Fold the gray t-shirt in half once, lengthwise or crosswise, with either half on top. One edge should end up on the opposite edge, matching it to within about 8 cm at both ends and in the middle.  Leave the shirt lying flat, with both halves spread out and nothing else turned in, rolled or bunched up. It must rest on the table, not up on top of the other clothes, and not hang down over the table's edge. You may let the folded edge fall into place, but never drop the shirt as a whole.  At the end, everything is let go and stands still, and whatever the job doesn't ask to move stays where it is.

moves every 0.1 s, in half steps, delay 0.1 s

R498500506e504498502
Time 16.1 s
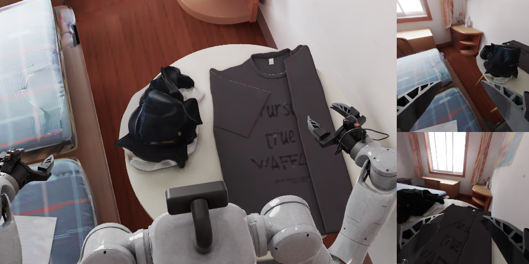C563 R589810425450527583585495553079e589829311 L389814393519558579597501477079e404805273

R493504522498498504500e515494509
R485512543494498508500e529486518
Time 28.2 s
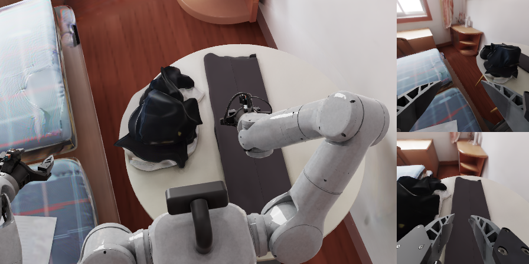C563 R533828435490571569599500514035e579717367 L389814393519558579597501477079e404805273

hold
hold
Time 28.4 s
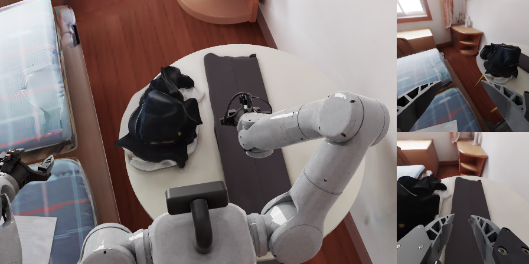C563 R533828435490571569599500514035e579717367 L389814393519558579597501477079e404805273

hold
hold
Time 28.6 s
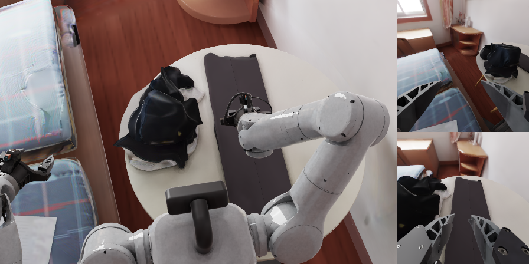C563 R533828435490571569599500514035e579717367 L389814393519558579597501477079e404805273

hold
hold
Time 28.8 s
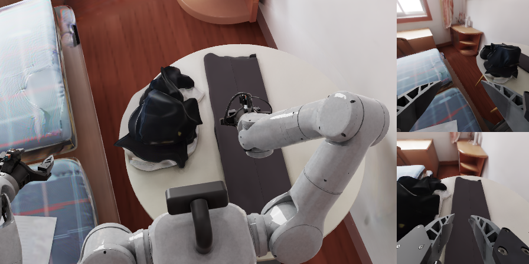C563 R533828435490571569599500514035e579717367 L389814393519558579597501477079e404805273

done
